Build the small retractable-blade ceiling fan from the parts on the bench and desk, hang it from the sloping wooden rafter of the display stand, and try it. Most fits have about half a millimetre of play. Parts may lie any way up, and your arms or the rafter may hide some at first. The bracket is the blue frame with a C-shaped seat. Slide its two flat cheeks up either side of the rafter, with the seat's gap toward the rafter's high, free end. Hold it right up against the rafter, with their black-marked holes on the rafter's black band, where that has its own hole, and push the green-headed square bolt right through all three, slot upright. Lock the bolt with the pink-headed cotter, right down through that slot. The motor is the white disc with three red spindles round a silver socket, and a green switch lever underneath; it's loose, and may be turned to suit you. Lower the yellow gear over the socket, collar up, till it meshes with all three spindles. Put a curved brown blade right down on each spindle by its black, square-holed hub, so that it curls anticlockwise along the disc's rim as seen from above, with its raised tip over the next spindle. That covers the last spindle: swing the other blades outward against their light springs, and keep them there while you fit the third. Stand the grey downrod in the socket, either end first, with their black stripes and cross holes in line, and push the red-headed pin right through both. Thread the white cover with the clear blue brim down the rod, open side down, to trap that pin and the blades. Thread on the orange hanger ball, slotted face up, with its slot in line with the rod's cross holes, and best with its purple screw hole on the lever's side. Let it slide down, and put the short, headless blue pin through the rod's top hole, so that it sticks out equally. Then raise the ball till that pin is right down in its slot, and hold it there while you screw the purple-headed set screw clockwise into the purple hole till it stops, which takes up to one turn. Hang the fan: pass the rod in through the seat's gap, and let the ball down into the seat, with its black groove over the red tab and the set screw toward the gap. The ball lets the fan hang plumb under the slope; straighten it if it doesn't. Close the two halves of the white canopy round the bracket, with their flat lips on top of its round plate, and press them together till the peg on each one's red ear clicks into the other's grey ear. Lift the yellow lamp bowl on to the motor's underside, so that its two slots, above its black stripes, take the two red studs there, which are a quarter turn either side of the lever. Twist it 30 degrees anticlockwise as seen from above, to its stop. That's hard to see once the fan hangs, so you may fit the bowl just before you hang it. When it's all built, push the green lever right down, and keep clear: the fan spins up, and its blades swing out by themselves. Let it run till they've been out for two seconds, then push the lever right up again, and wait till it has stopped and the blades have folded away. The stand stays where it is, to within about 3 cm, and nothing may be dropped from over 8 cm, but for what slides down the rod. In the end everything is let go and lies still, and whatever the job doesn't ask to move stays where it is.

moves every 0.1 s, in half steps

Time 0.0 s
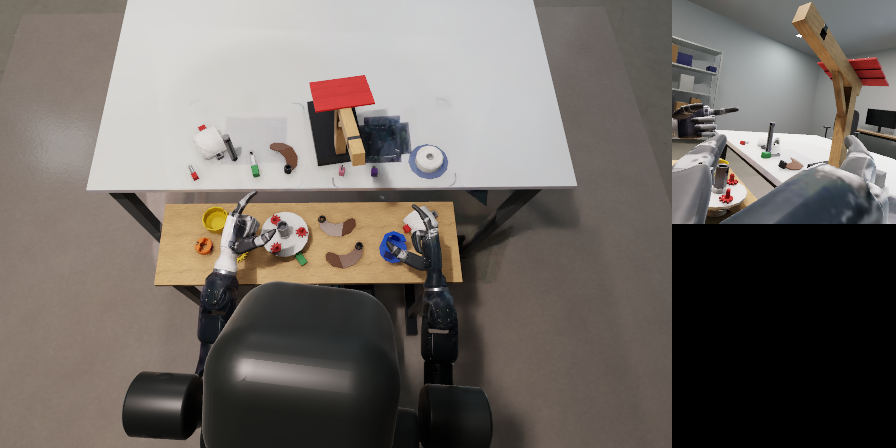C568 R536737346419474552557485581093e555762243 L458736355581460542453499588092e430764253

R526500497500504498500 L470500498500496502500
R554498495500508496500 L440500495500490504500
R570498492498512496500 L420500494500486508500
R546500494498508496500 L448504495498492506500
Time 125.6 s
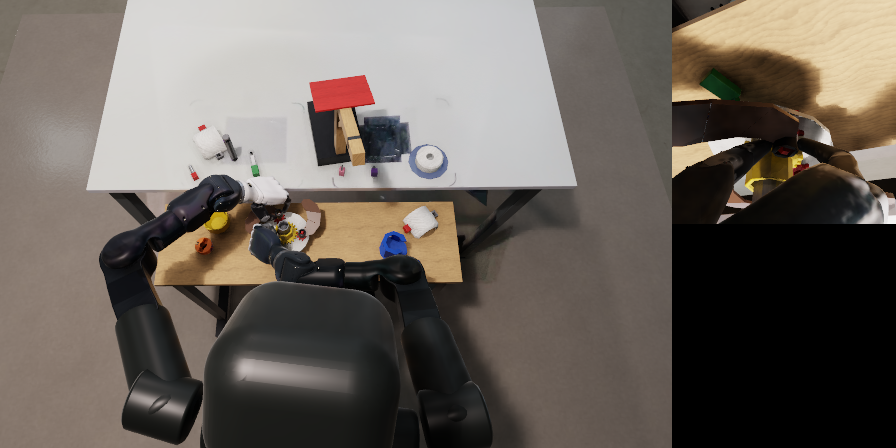C568 R459779349517586547406500533019e534730313 L463772368516597481578499562020e397712318

L498496504
L498498502
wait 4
L500498502500494498490
L498498502500490498490
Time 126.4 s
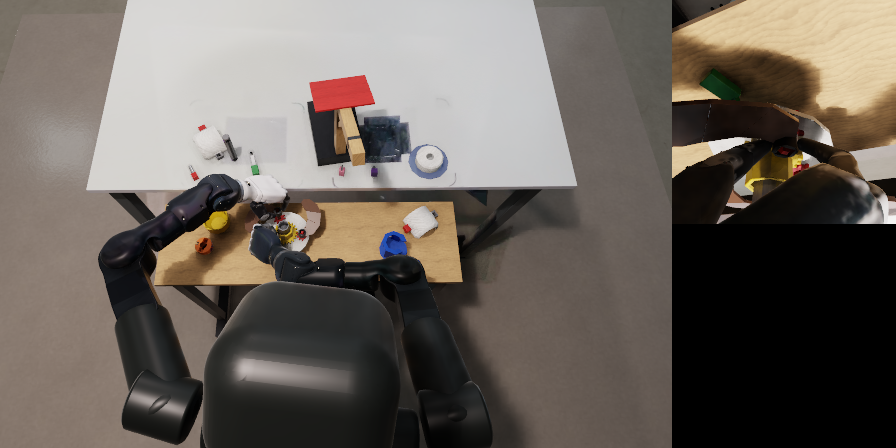C568 R459779349517586547406500533019e534730313 L462771370517597482576498565020e397712318

L496502498498488500490
L498508494498488500490
L500508492498488498490
L500506494498490498490
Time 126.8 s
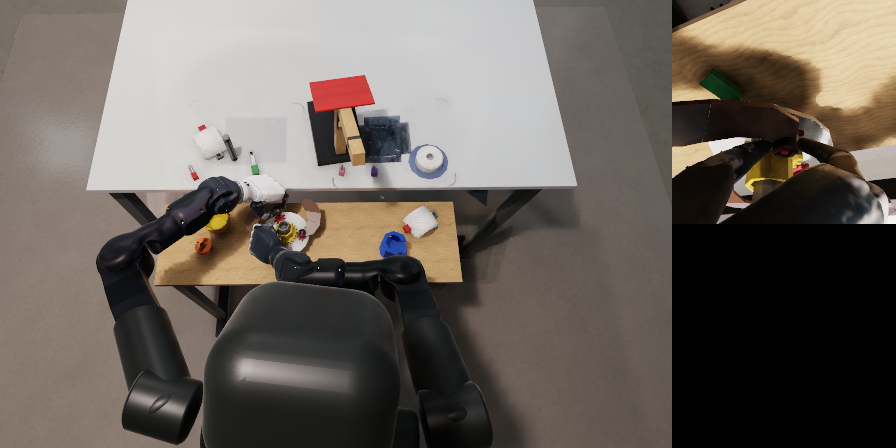C568 R459779349517586547406500533019e534730313 L462771370520597484570497571020e395713317

L498506494498490500490
L498506494498488500490
L498508492498488500490
L498508492498488500490
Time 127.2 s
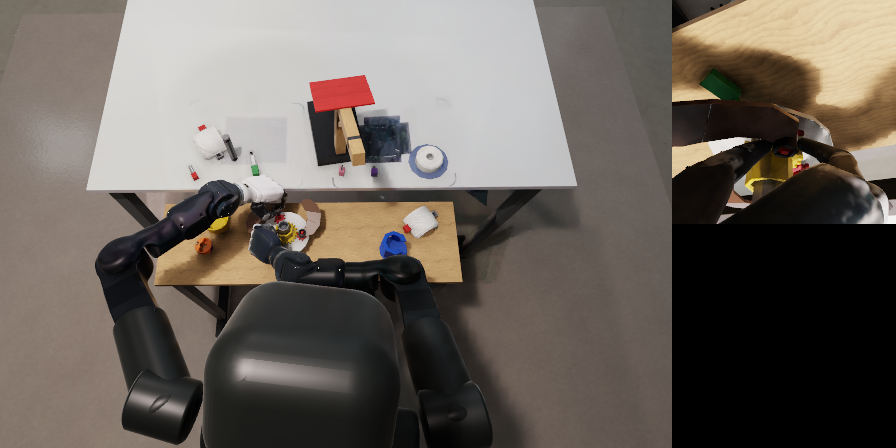C568 R459779349517586547406500533019e534730313 L462771371522597486564497577020e395714316

L500508492498494500490
L500506494
L500504496
L500504496
L500504496
L500504496
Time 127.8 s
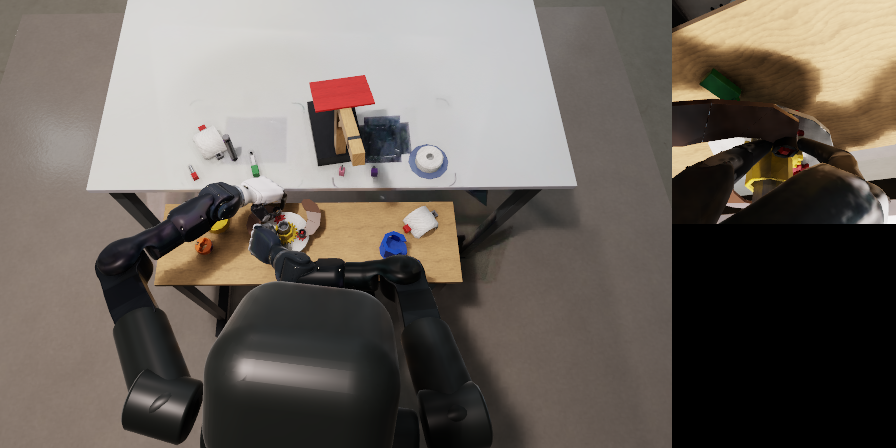C568 R459779349517586547406500533019e534730313 L462772370522597486562497578020e394715315

hold
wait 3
L502500500500506500490
L504500500500514500490
L504498502500514500490
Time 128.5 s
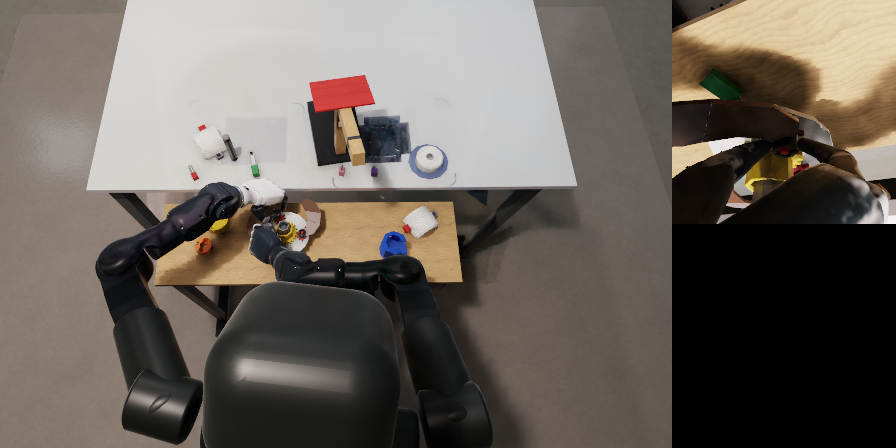C568 R459779349517586547406500533019e534730313 L462772369521596484567498575020e395715315

L504496506500514500490
L504496504500514500490
L504498504500514500490
L504498502500514500490
